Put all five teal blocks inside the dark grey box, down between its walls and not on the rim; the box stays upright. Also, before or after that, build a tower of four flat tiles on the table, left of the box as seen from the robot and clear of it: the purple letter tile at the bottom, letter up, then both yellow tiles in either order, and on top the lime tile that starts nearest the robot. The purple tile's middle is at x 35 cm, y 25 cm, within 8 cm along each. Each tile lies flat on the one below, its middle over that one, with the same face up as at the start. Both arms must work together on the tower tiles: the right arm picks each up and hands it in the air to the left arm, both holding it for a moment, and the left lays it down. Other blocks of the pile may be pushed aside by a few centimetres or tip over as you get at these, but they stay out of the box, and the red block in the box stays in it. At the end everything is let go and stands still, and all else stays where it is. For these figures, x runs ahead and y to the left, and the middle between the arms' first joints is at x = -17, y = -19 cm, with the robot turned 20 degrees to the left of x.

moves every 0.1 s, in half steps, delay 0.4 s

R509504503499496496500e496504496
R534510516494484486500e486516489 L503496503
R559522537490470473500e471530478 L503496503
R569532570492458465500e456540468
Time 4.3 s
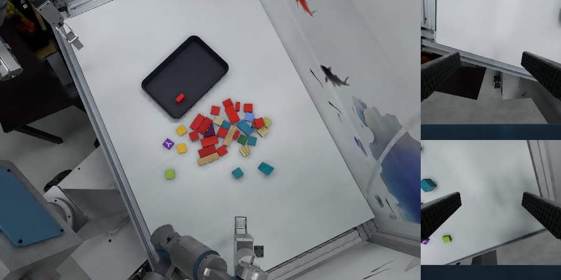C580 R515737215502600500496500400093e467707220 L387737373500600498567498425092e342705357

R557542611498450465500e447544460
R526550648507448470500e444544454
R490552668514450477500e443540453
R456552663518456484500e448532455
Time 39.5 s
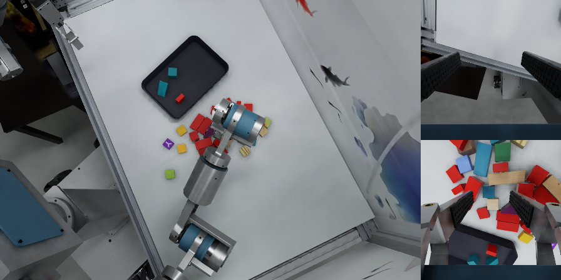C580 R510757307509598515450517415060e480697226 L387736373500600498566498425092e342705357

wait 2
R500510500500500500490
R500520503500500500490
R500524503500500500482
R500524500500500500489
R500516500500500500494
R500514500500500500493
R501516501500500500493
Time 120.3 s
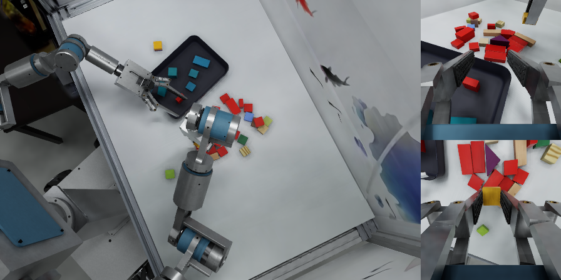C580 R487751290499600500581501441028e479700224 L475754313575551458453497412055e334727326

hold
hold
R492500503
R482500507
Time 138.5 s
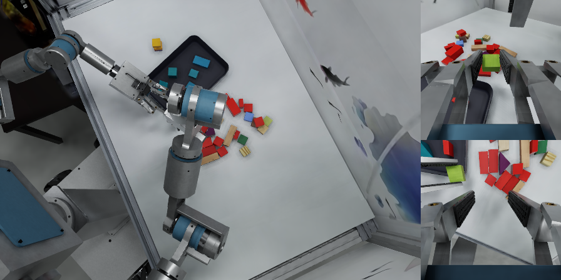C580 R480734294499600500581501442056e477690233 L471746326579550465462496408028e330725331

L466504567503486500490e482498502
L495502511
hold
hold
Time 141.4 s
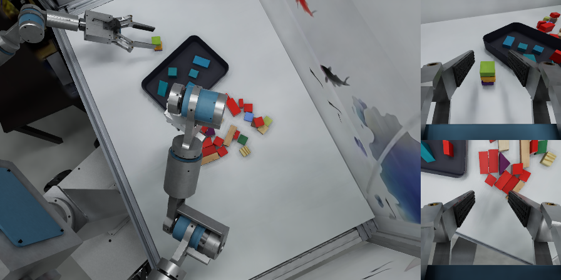C580 R480734294499600500581501442056e477690233 L450751381586550505506499400055e311726332

L494488500
L497496500
hold
hold
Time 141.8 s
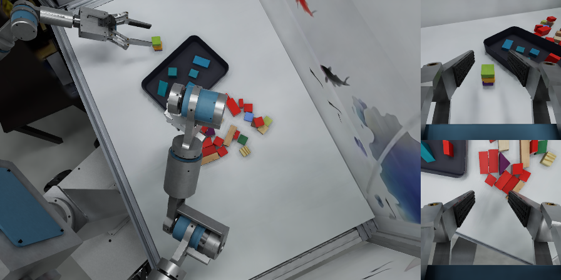C580 R480734294499600500581501442056e477690233 L448746381586550505506499400055e310725332

hold
hold
hold
hold
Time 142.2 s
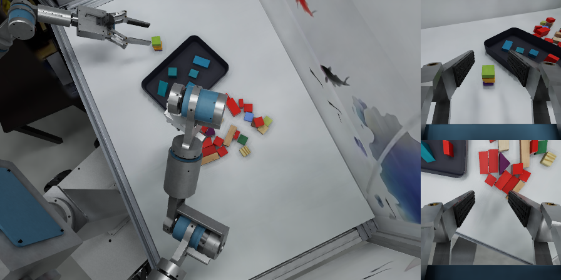C580 R480734294499600500581501442056e477690233 L447746381586550505506499400055e310725333

hold
hold
hold
hold
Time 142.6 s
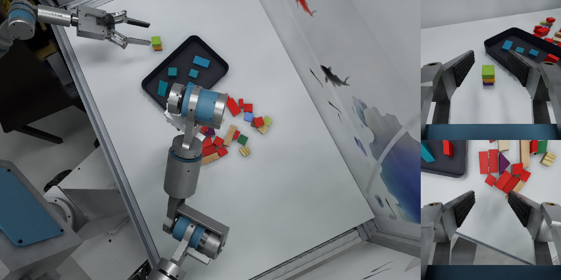C580 R480734294499600500581501442056e477690233 L447746381586550505507499400055e310725333

hold
hold
hold
hold
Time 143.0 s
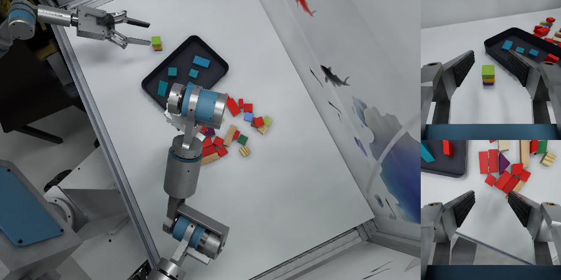C580 R480734294499600500581501442056e477690233 L447746381586550505507499400055e310725333

done
